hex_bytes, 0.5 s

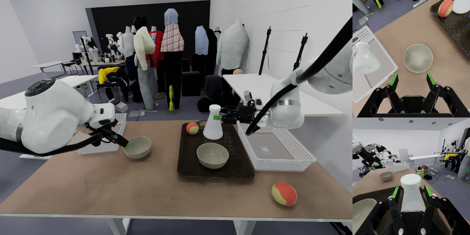R 181 360 681, -94 5 35, 35 1 94, 75. L -257 389 509, 18 86 47, 85 10 -51, 89. Camera 496, -2 48 88, 100 5 0

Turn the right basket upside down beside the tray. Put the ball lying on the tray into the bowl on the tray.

8C174E48080B6A67C124AA9096686B83B791458000
